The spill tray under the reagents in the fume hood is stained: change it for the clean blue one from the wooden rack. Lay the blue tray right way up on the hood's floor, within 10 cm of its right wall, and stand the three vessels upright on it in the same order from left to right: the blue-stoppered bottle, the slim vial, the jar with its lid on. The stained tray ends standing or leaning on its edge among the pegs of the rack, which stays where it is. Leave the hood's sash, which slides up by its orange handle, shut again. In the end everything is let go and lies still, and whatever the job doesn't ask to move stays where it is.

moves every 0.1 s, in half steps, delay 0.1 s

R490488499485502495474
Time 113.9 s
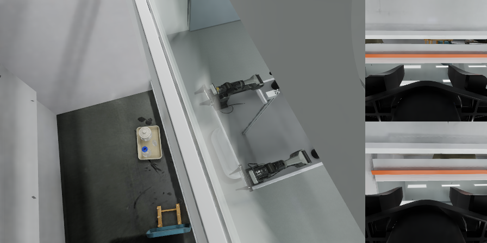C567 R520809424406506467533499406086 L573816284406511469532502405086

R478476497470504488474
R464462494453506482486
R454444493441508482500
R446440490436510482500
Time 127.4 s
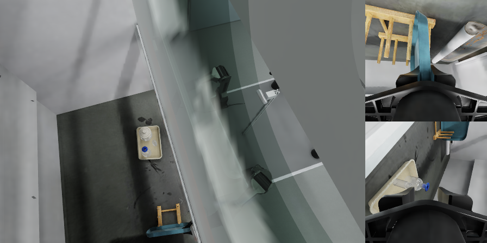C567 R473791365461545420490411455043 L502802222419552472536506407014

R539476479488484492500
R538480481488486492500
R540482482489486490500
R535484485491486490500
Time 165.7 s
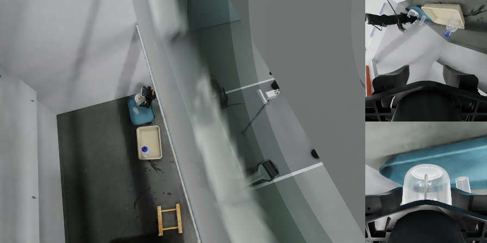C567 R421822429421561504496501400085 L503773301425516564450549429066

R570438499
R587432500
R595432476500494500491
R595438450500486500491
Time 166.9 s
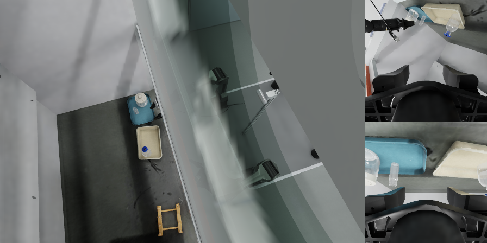C567 R447804390423558471535500406077 L503773301425516564450549429066

R511506345496458507500
R512504348496458507500
R508510348494460506500
R507516350494462504500
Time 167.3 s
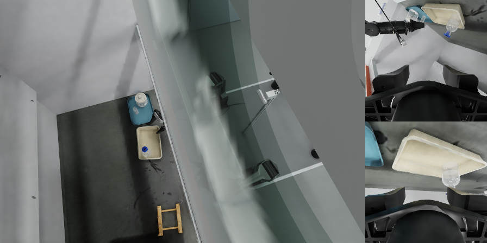C567 R450804364431555452558501418077 L503773301425516564450549429066

R487538379496474501500
R469556407496486499500
R471546448
R482524477
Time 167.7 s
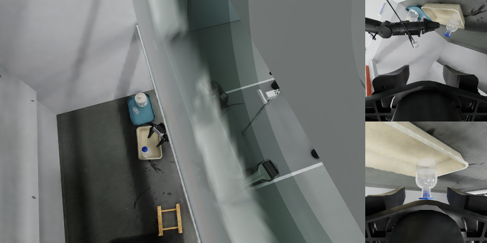C567 R449811345439554442570501428077 L503773301425516564450549429066

R491498489
R494482492493502502500
R496484494493502502500
R497492497
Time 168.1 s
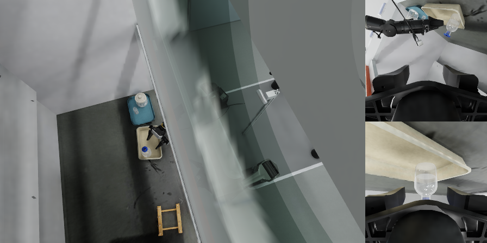C567 R447813343440554441570500429077 L503773301425516564450549429066

R497494497
hold
hold
hold
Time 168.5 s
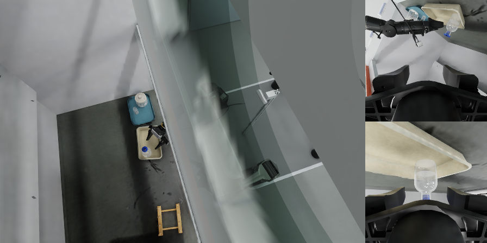C567 R447812343439553441569499428077 L503773301425516564450549429066

hold
R484510484
R468520470
R460532463
R464540462
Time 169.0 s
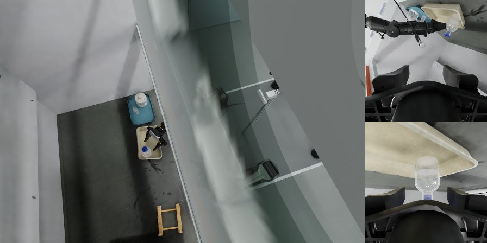C567 R443814340438551441569499427077 L503773301425516564450549429066

R468540464
R470536464
R482520477
R493504489
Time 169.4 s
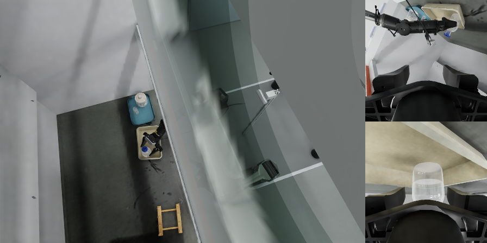C567 R436823333439553441569499427077 L503773301425516564450549429066

R501490498
R502484501
R503484503
R503486503
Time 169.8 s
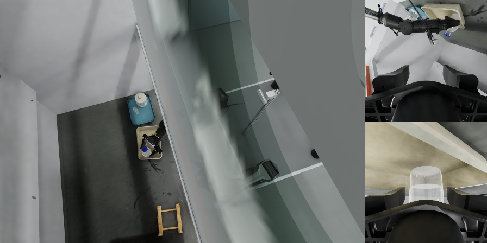C567 R436823332439553441569499428077 L503773301425516564450549429066

R503486503
R503486503
R502488501
R502494501
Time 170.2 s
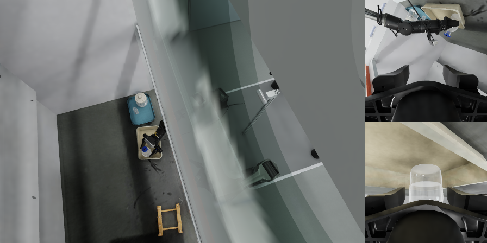C567 R436822332439553441569499428077 L503773301425516564450549429066

hold
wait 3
R500502500502500501491
R500502500502500501491
R500502500502500501482
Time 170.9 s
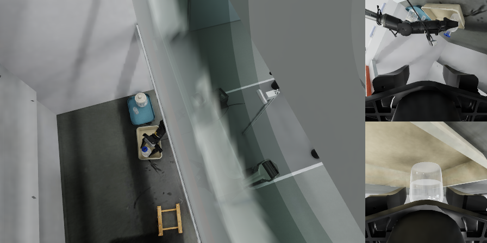C567 R436821333439553441569500428071 L503773301425516564450549429066

R500500500500500500482
R498500499500500500482
R498500499500500500482
R500500500500500500491
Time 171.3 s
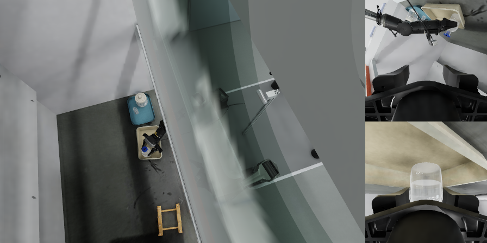C567 R436822333439553441569500428055 L503773301425516564450549429066

R500500500500500500491
R500468500500500500491
R500436500
R495404520499506502490
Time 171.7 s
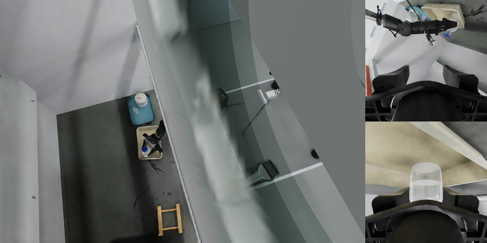C567 R437821333441556442570500428055 L503773301425516564450549429066

R490380541496514505490
R484400583496528507490
R478424619495538509490
R472450643495544509490
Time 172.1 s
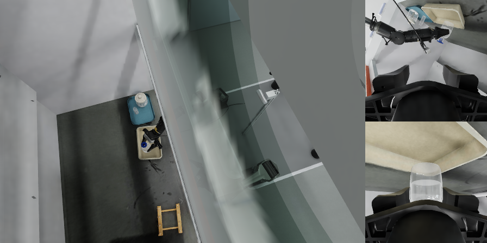C567 R437809340437557448564500423055 L503773301425516564450549429066

R468468648495544509490
R469476646494544511490
R470478642496544511490
R471480640496542511490
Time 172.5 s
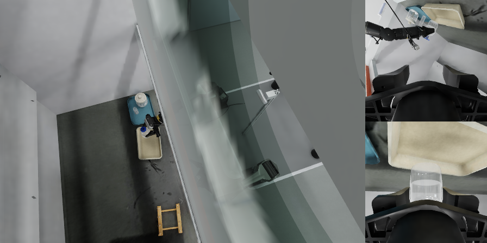C567 R435807367424557468539500408055 L503773301425516564450549429066

R472486638498540512490
R473492639501540511490
R474500637501540509490
R479520611502530507490
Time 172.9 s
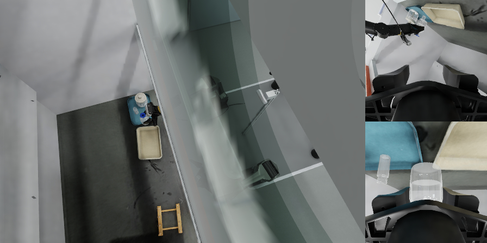C567 R432806390417555488514500401055 L503773301425516564450549429066

R482542585502522505490
R488558547504510506490
R491566520505502504490
R491554508508498503490
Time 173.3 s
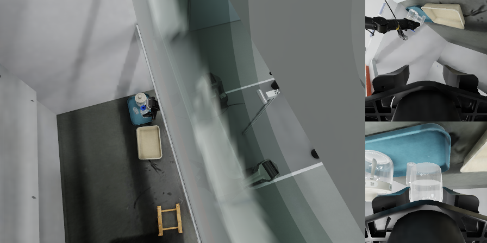C567 R431812400415552495504498400055 L503773301425516564450549429066

R491546508508498501490
R494540513509500499490
R495538515509502499490
R494538519509504499490
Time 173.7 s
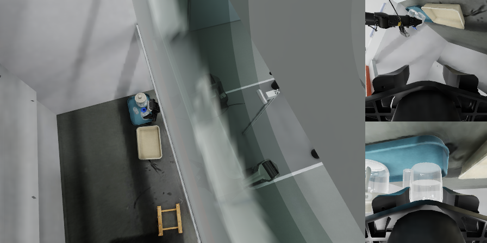C567 R431816398414551492507497400055 L503773301425516564450549429066

R493540521511504498490
R493534521511504498490
R494526523511506498490
R493520525511506498490
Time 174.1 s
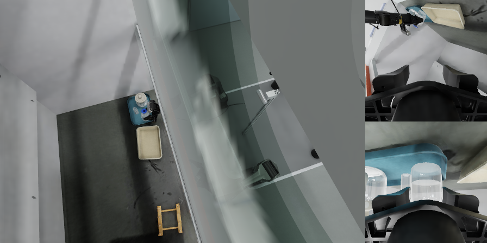C567 R431819398414551491508496400055 L503773301425516564450549429066

R493518525513506498490
R493518525513506498490
R493518525511506498490
R493516525511506499490
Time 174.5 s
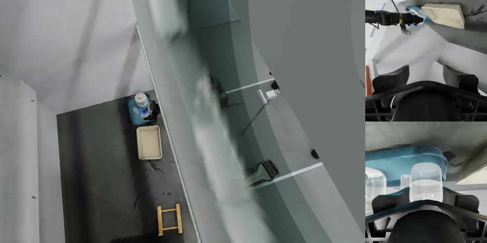C567 R430820398415552492508497400055 L503773301425516564450549429066

R495508521508506501490
R497502516506504502490
R499502508
R501502503
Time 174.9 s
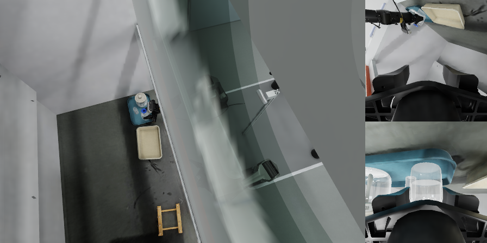C567 R430821400414551495507501400055 L503773301425516564450549429066

hold
hold
hold
R502500501501500498515
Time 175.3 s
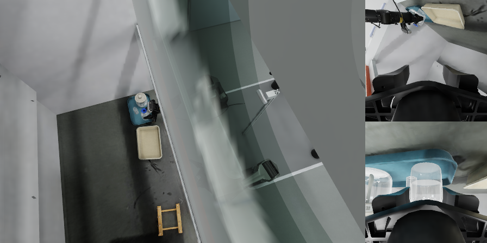C567 R430821401414551495506501400055 L503773301425516564450549429066

R502500501501500498515
R500500500500500500511
hold
hold
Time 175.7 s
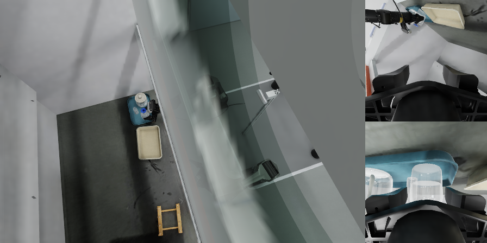C567 R430821401415552496506502400069 L503773301425516564450549429066

hold
hold
R523488500
R546474503
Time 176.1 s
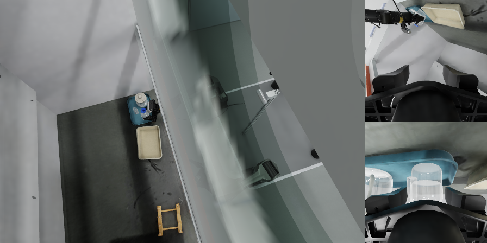C567 R430820401414551496506501400069 L503773301425516564450549429066

R576458505
R595452505
R596460491486512487491
R589476476472522476491
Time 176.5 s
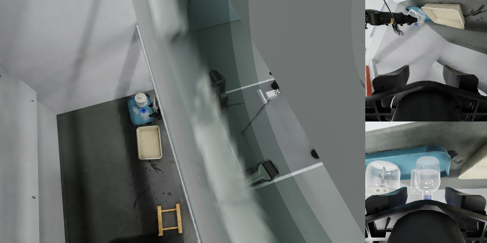C567 R441811402413550496505500400068 L503773301425516564450549429066

R565502463461530465482
R543516454458532462482
R527520446455532464483
R518526441453532465491
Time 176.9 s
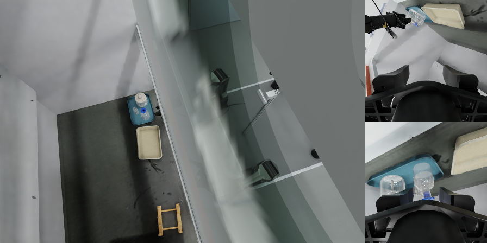C567 R453807398423564501480477405042 L503773301425516564450549429066

R514532439453532465500
R513532439453532465500
R511530438452532467500
R511528436452532467500
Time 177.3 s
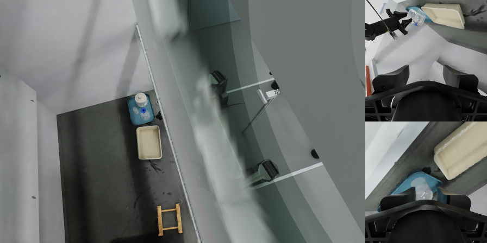C567 R457809392435576498457462418039 L503773301425516564450549429066

R509528436450534466500
R509526436450534468500
R509524437450534468500
R509524437450534468500
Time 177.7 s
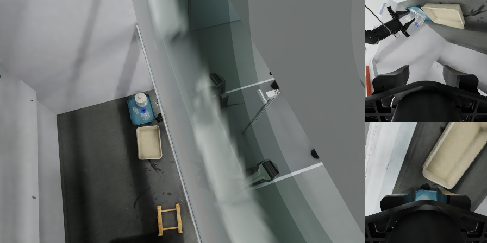C567 R461811382451586487431453445039 L503773301425516564450549429066

R506524439450536468500
R506524441450538468500
R494538443459532473500
R483552444465526479500
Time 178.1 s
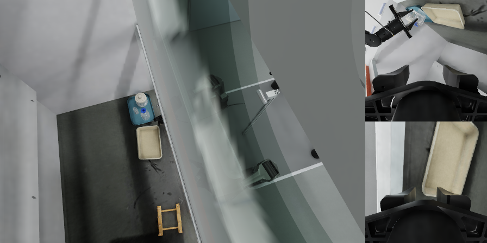C567 R464813373462589475415456472039 L503773301425516564450549429066

R480544459477514488500
R480528472484508497500
R483512482489504501500
R484506484490502503500
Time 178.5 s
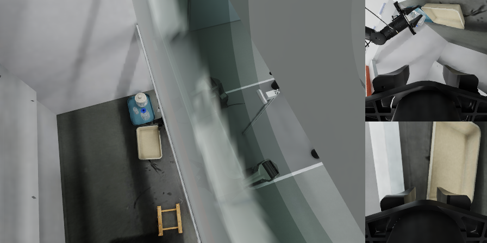C567 R464818370466590472411460479039 L503773301425516564450549429066

R484506484490502503500
R484508484492502504500
R487508487495502502500
R492506493
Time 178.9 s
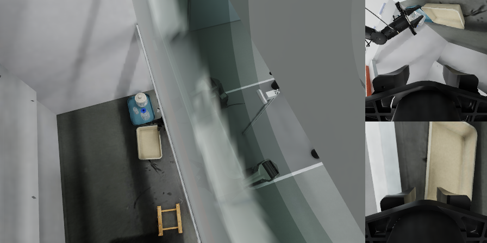C567 R462818369465589470411459482039 L503773301425516564450549429066

R498502495
hold
hold
hold
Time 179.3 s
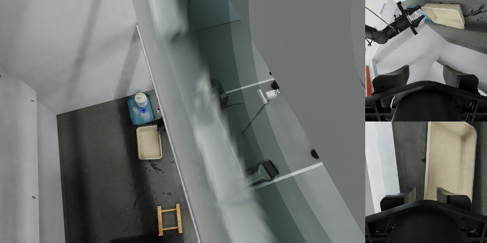C567 R462819368465589469411459482039 L503773301425516564450549429066

hold
R492514491
R484532484497498501500
R481542481
R483544482
R486542485
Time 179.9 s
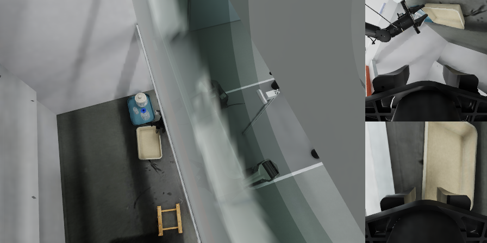C567 R459823366464588468411458483039 L503773301425516564450549429066

R487540483
R494524487
R499508491
R502496494
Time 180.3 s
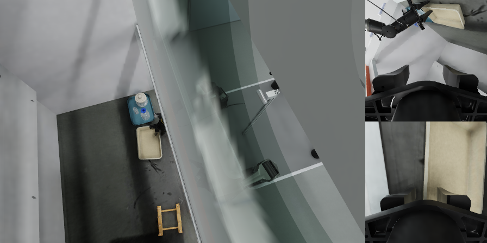C567 R457830365465588469410459483039 L503773301425516564450549429066

R501494496
R501494496501496503461
R501494496501498503461
R503496497500498500476
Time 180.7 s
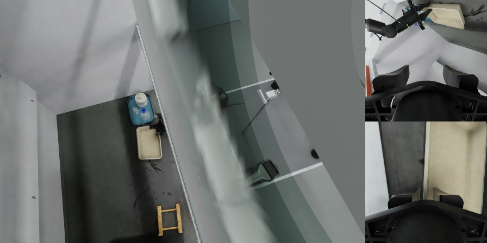C567 R456830365465588469411458483015 L503773301425516564450549429066

R503496499500500500495
R502498501500500500495
R501498503500500500496
hold
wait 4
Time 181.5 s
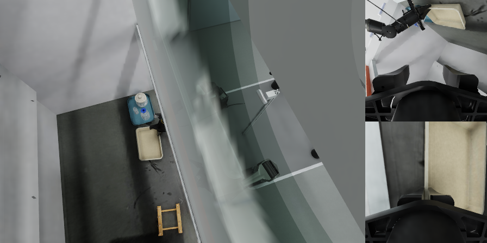C567 R457829364465588468411458482005 L503773301425516564450549429066

hold
R504470495497500508496
R508436488496500518496
R513416475492486525496
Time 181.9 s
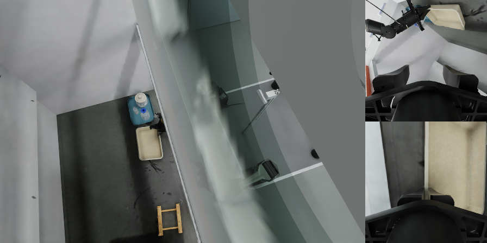C567 R458826364463587467412456482005 L503773301425516564450549429066

R515410463488474530496
R513442456490456524496
R514474452492444516496
R511488451492438516496
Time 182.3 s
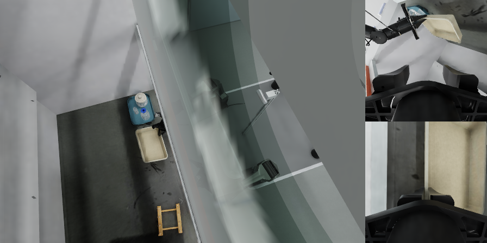C567 R461814357461580454424444467005 L503773301425516564450549429066

R505486453487438519496
R503480454484440522496
R501472454481442525496
R500462456477446530496
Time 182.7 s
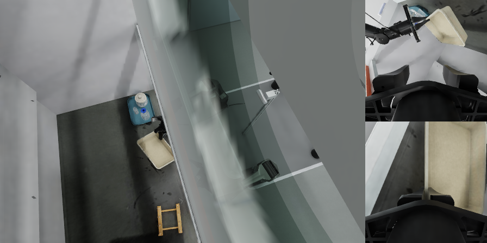C567 R463812350471572437447433447005 L503773301425516564450549429066

R498456457474448533496
R497446461469452536496
R493440464465456539496
R491432470464462543496
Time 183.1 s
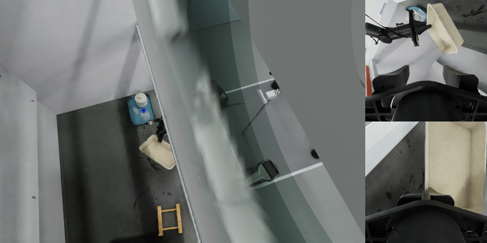C567 R462806344477560423475420445005 L503773301425516564450549429066

R490426473464464545496
R489420477461468546496
R489414482458472547496
R492416487459476545496
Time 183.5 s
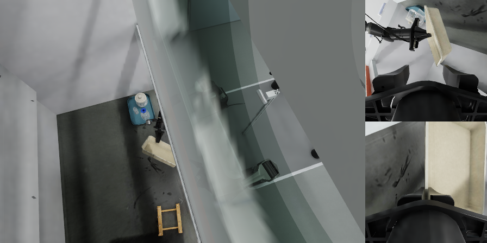C567 R458795340478538410513410459005 L503773301425516564450549429066

R493418489462476542496
R501438492470482526496
R508458494478486509496
R512470496484490499496
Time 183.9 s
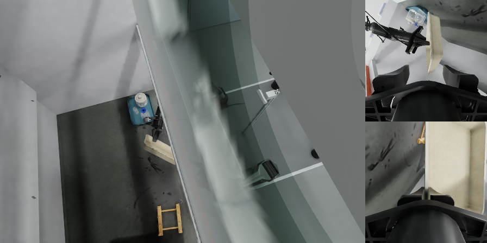C567 R455789339478525406533411469005 L503773301425516564450549429066

R514474496485490495496
R513474498486492493496
R514472496486492493496
R511476498487492494496
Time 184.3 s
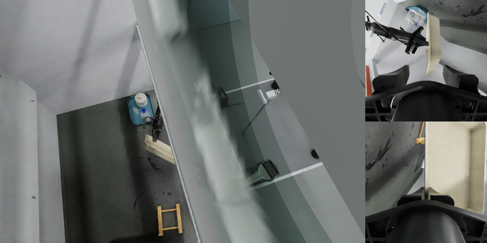C567 R456787339480522405533410472005 L503773301425516564450549429066

R507482498491494495496
R504492499495498496496
hold
hold
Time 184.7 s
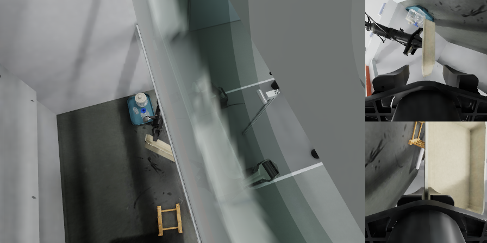C567 R457785338482519403533409476005 L503773301425516564450549429066

hold
hold
hold
hold
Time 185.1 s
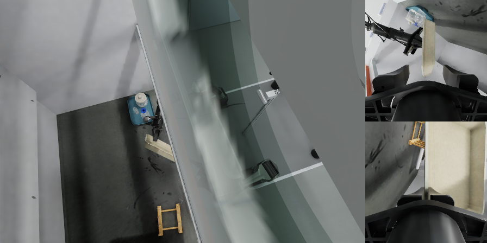C567 R457785338482519403532408477005 L503773301425516564450549429066

hold
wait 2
L475510512498498499500
L447518526496498501500
L432522538
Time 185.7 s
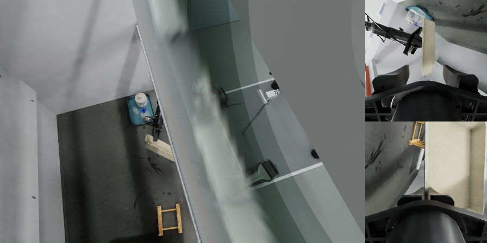C567 R457785338482519403532408476005 L500774302425517564450548428066

L429522546
L435518547
L439510549
L459500533
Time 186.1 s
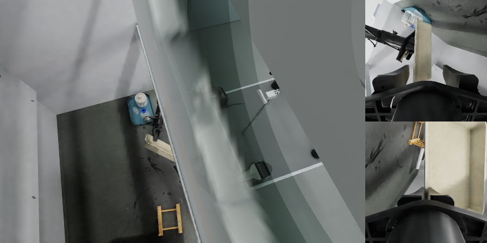C567 R457785338482519403532408476005 L489780310425519564450548428066

L480492516
L494486504
L500484500
L500484500499498504460
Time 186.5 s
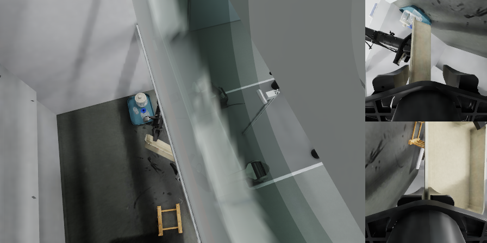C567 R457785338482519403532408476005 L486781312425519563451548427066

L502486501499498502460
L501488503499498502460
L501492498499498502467
R504500499 L501494496499498502470
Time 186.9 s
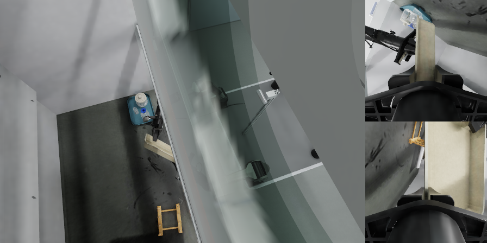C567 R456785338481519404532408476005 L486780313425518563451548427031

R504500499 L501496496499498502470
R504500499 L501496496500498500470
R503502499
R503502499
